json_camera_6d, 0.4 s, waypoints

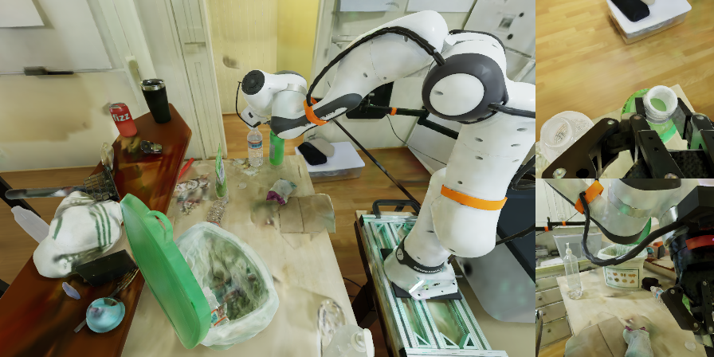R 38 -212 982, 23 12 97, 95 20 -25, 32. Camera 727, 0 -73 -68
{"arm": {"position": [0.038, -0.212, 0.982], "rotation": [0.219, -0.974, 0.065, 0.949, 0.197, -0.246], "gripper": 0.032}}

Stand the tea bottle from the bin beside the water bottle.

{"arm": {"position": [0.035, -0.206, 0.999], "rotation": [0.222, -0.973, 0.060, 0.950, 0.203, -0.236], "gripper": 0.000}}
